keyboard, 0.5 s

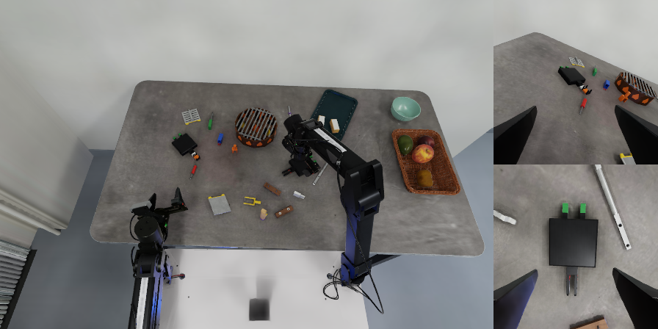R 216 903 523, 13 98 16, 52 7 -85, 88. L -254 857 367, 1 24 97, 93 -37 8, 88. Camera 979, 2 87 49, 100 -2 0

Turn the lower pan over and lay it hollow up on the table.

R> a5 f18 w5 k1 e2 l2
